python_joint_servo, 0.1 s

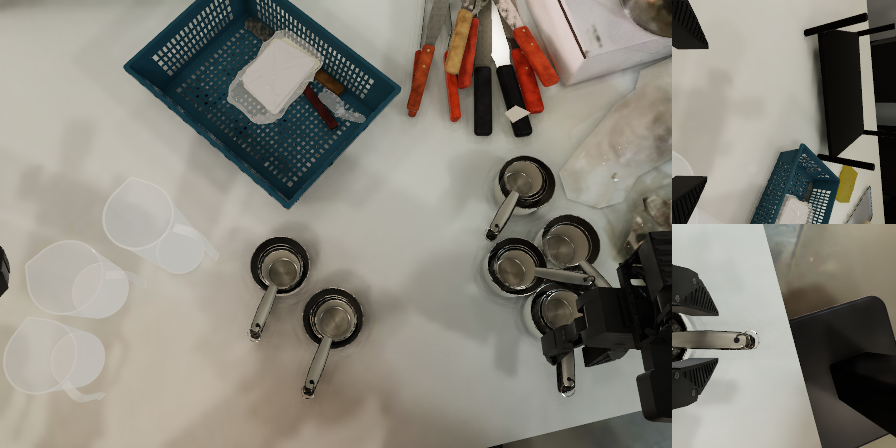R joints -60 -101 78 -141 4 -31 81, 158 -281 72, -23 7 -97, 29 96 0, 41. L joints 3 51 40 -121 31 73 -47, 478 446 192, 73 -31 -60, -37 -93 3, 108. Camera 206 44 866, 26 -7 -96, -24 -97 0
right.servo_j([-1.039, -1.755, 1.356, -2.458, 0.067, -0.534, 1.416])
right.gripper.move(0.041)
left.servo_j([0.057, 0.894, 0.696, -2.104, 0.542, 1.271, -0.813])
left.gripper.move(0.108)

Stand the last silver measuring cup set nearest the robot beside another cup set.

right.servo_j([-1.014, -1.743, 1.390, -2.459, 0.121, -0.516, 1.380])
right.gripper.move(0.039)
